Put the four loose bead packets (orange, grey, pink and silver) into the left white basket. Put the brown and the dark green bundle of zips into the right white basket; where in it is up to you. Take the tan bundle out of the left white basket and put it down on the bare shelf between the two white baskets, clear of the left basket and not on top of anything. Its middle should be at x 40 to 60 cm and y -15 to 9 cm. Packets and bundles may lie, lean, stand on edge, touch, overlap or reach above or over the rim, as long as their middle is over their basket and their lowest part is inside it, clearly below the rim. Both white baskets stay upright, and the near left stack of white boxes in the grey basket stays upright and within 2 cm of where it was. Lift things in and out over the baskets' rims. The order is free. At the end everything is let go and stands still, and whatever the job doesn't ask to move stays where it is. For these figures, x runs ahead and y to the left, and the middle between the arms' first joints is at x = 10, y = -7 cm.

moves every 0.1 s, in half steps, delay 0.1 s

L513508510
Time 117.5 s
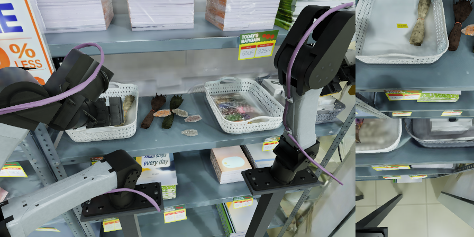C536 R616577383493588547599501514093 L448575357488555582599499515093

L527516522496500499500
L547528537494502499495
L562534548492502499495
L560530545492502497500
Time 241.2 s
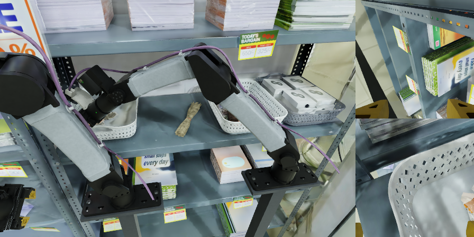C536 R415609388424563517523501597075 L400632326503587550503450587039

R483510495470466496500
R488502500468468497500
R496494514467470501500
R502490525467472505500
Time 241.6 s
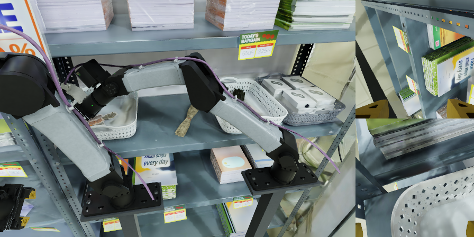C536 R409607391421561500509512599075 L400632326503587550503450587039

R520498541475476504500
R532504555481478503500
R532510541486480502500
R534518542496480499500
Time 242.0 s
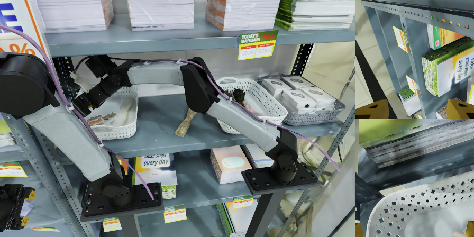C536 R410604399418557490502520598075 L400632326503587550503450587039

R539530538503478496500
R539534536507478495500
R546544545511480492500
R551552550516482488500
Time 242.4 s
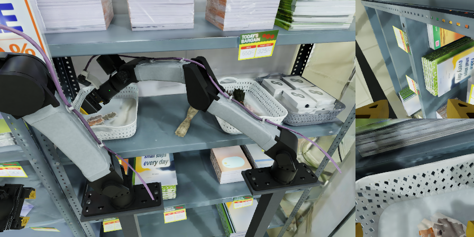C536 R415606408418556487496517598075 L400632326503587550503450587039

R553554550518482487500
R542548531512484488500
R539552522508486487500
R534552515506486487500
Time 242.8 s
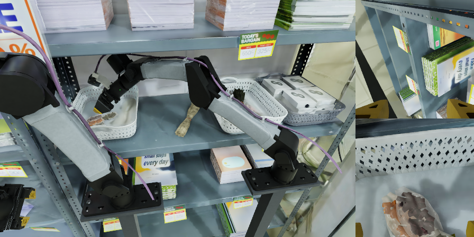C536 R421611418421561490492506599075 L400632326503587550503450587039

R534552515506488487500
R536556518502490486500
R534550515500494488500
R530548513500494488500
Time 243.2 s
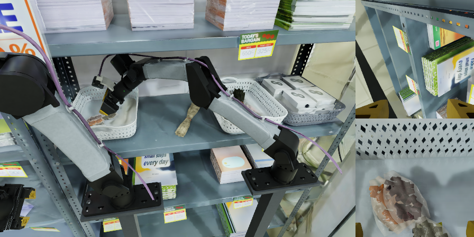C536 R425615422423563491487499599075 L400632326503587550503450587039

R527548506498496488500
R523538506498496490500
R523540506498496490500
R525542510498498488500
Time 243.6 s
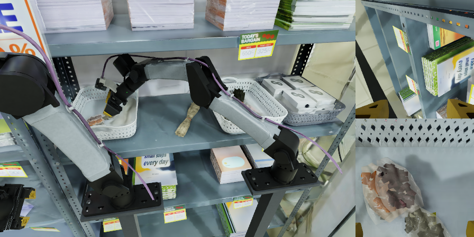C536 R427617424424565491485496599075 L400632326503587550503450587039

R525544510496498487500
R523544506494500487500
R520538503494500489500
R516524500493500491500
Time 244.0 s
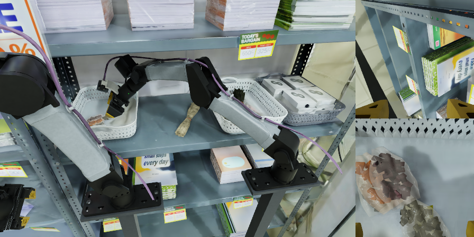C536 R428620425425566491483495598075 L400632326503587550503450587039

R516520500493500493500
R516520500493502493500
R514520500493502493500
R514520500493502493500
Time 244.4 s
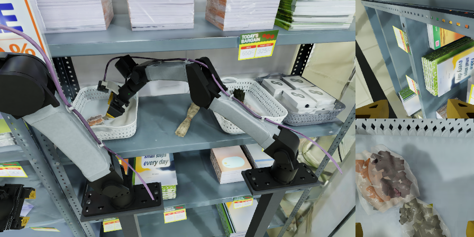C536 R428620425426566491483495598075 L400632326503587550503450587039

R512518498495500493500
R507516497495500495500
R503512496
R499506496
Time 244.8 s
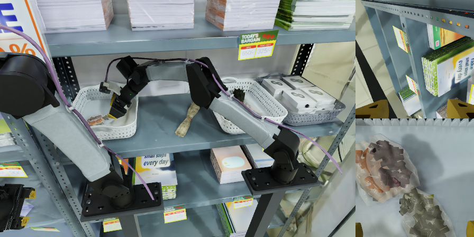C536 R430623426428569490484498599075 L400632326503587550503450587039

R496492499
R494482501
R494482501
R494484499
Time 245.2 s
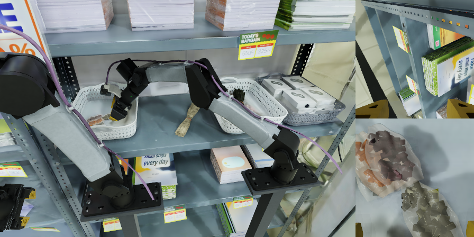C536 R431624425429570489484499599075 L400632326503587550503450587039

R494486499
R496486499
R496488499
R496488499
R496488499
R496488499
R496488499
R496490499
R496490499
R496490499
R485500506501502506500
R476508513501504508500
R476510513501504508500
R480534509499506506500
R491564503494506499500
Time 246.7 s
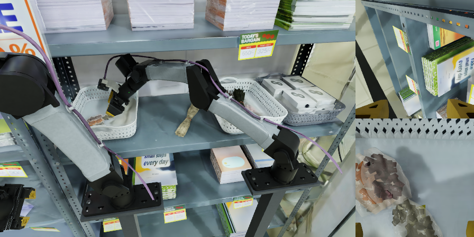C536 R427619427424565492485494599075 L400632326503587550503450587039

R496574499493504495500
R498572498493504495500
R501572496493502493500
R501566496493502493500
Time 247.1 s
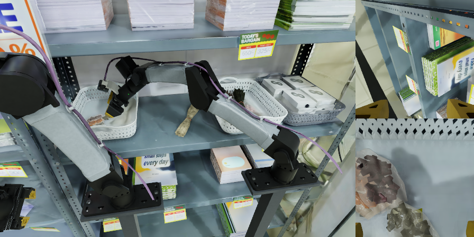C536 R426621428423564493486494599075 L400632326503587550503450587039

R503568494493502493500
R503566494493502493500
R501558494495502493495
R503558494495502493495
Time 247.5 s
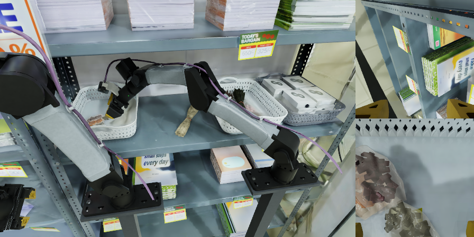C536 R426622428423564493486494599074 L400632326503587550503450587039

R505558495493502493495
R505558495493502493495
R505560493493502491495
R505556493493502491495
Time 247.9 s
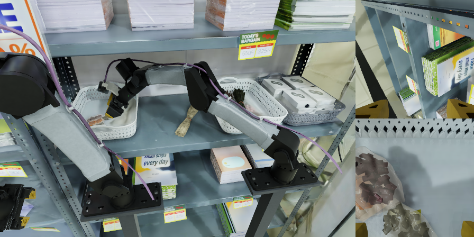C536 R426623429423563493486494599066 L400632326503587550503450587039

R507544495495502493495
R506524499497502495495
R502502502500502500495
R504500503501502496495
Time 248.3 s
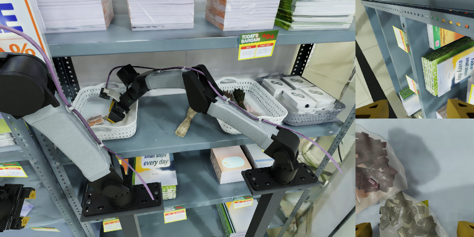C536 R426629428424565491487498599060 L400632326503587550503450587039

R504500503503502496495
R504500503503502496495
R504500503503502496495
R506500503503502496495
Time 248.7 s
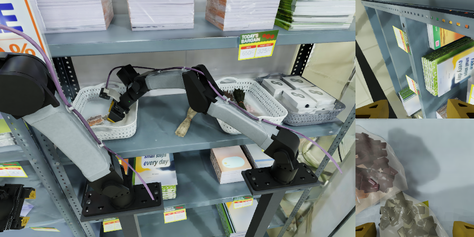C536 R426629428424564491487498599054 L400632326503587550503450587039

R506500503503502496495
R506500503501500496495
R504500501501500496495
R504500501501500496495
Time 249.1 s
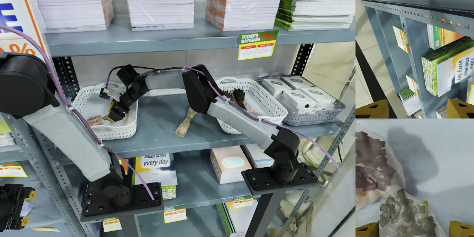C536 R426629428424565492487498599047 L400632326503587550503450587039

R502502498500500498495
R502502498500500500495
R500500498500498500495
R502502498500498500495
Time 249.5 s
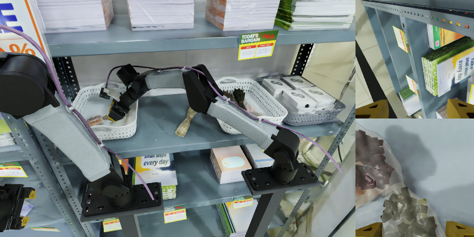C536 R427629428425565492488498599042 L400632326503587550503450587039

R502502498500498500495
R502502498498500500495
R500502498498500500495
R500502498498500500495
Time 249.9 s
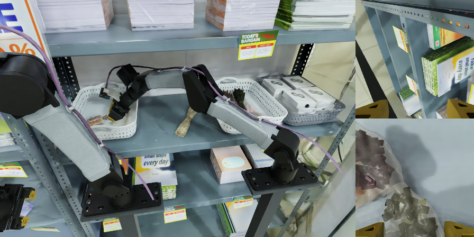C536 R427629428425565492487497599040 L400632326503587550503450587039

R500494498498500500508
R502484498
R500484498
R501484496
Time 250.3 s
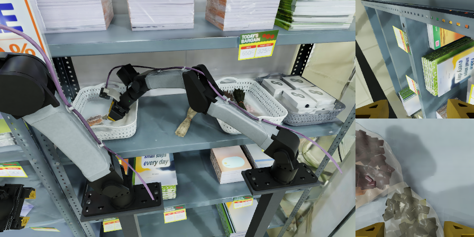C536 R427629428425565492487497599039 L400632326503587550503450587039

R501484496
R500484498
R502484498
R502484498
R500484498
R500484498
R500484500
R498484500
R498484500
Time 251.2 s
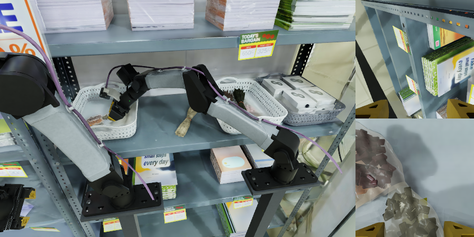C536 R427629428425566492487498599039 L400632326503587550503450587039

R496486501
R498488502
R496488501
R493488503
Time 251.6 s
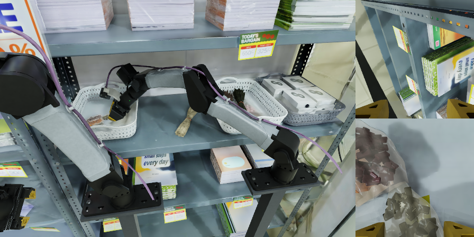C536 R428629428426567491487499599039 L400632326503587550503450587039

R495488503
R495488503
R493488503
R494488501
R493488503
R495488503
R495488503
R495490503
R496490501
R494490501
R497480506502502502505
R501470508502504502500
R503464519502514502505
R505462523502524502505
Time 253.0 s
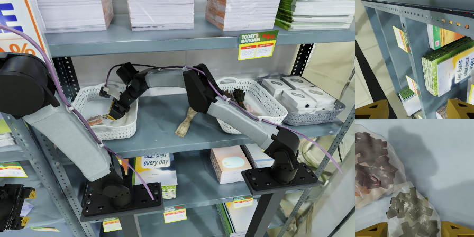C536 R427627428425566492488499599035 L400632326503587550503450587039

R501476533500534500500
R494494542500544500505
R489522543498542500500
R500500500500500500505
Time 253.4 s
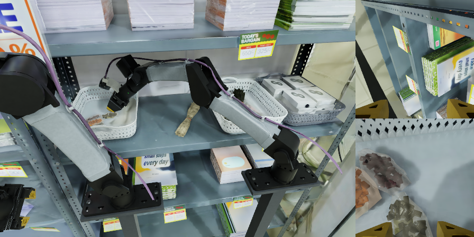C536 R427620432424565502502499600028 L400632326503587550503450587039

R500500500500500500505
R501502496
R500502498500498500505
hold
